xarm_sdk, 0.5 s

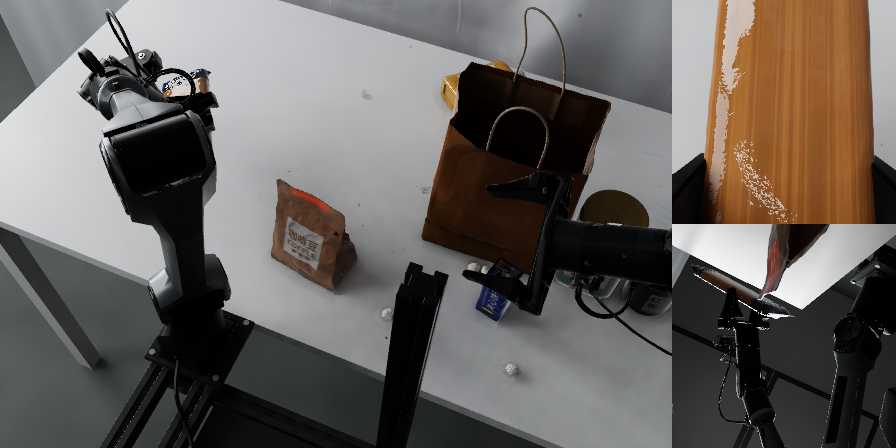R 162 -40 270, 4 93 -37, -92 -10 -37, 100. L 244 460 137, 49 2 -87, 59 -74 31, 78. Camera -323 -75 933, 52 25 -82, 43 -90 -1
right.set_servo_cartesian([162.4, -39.8, 270.0, -134.7, 58.5, -42.8])
right.set_gripper_position(848)
left.set_servo_cartesian([243.6, 460.0, 137.4, 160.1, -22.2, 46.2])
left.set_gripper_position(662)

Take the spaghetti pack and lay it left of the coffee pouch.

right.set_servo_cartesian([162.2, -39.6, 270.0, -134.7, 58.5, -42.7])
right.set_gripper_position(850)
left.set_servo_cartesian([214.7, 526.0, 80.2, 175.4, -29.9, 34.1])
left.set_gripper_position(318)
